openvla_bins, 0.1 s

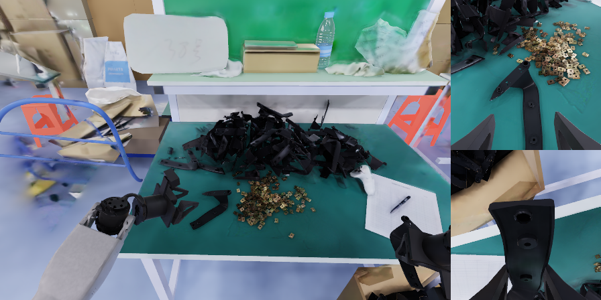R 440 258 541, -1 53 85, -95 -26 15, 32. L -104 143 650, 71 -2 70, 60 53 -60, 54. Base. Camera 634, 0 -79 -61

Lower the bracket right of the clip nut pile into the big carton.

137 133 124 126 135 138 59 128 128 128 128 128 128 156 128 128 128
